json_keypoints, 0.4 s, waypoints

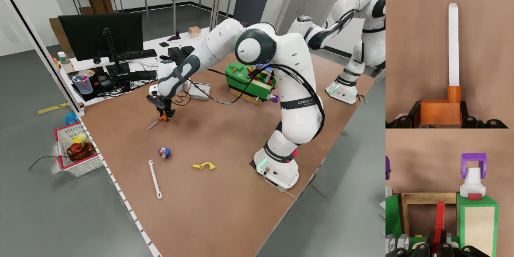R 333 71 191, 4 1 -100, -23 97 0, 10. L 600 770 15, -3 14 -99, 98 20 0, 49. Camera -50 1170 752, 47 -48 -74, -66 -75 7
{"right": {"points": [328.1, 70.3, 311.3, 336.4, 56.7, 191.4, 329.5, 86.1, 191.4]}, "left": {"points": [604.2, 752.8, 133.3, 633.9, 776.7, 14.4, 566.6, 763.0, 14.7]}}

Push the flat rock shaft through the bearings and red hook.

{"right": {"points": [349.6, 76.0, 310.7, 356.4, 67.6, 190.7, 351.8, 87.3, 190.8]}, "left": {"points": [604.5, 751.9, 133.5, 614.6, 772.1, 14.7, 586.5, 766.4, 14.8]}}
